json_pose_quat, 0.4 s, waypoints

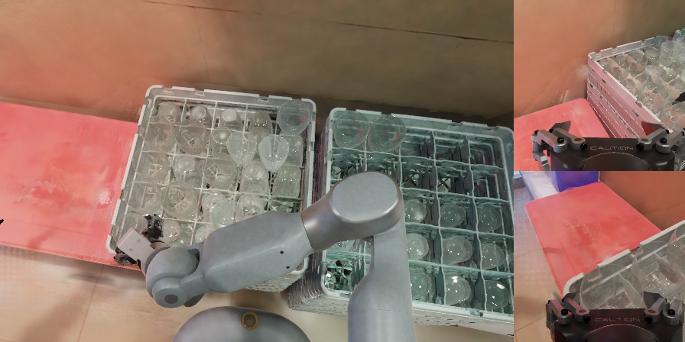R 309 296 800, 36 58 -73, 85 -52 0, 87. L 297 553 944, 68 -43 -59, -50 -86 5, 101. Camera 168 -29 1667, 36 5 -93, 13 -99 0
{"right": {"position": [0.309, 0.296, 0.800], "rotation": [0.180, -0.811, -0.454, -0.323], "gripper": 0.087}, "left": {"position": [0.297, 0.553, 0.944], "rotation": [0.141, 0.863, -0.221, 0.431], "gripper": 0.101}}

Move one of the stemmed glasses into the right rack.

{"right": {"position": [0.313, 0.296, 0.815], "gripper": 0.073}}
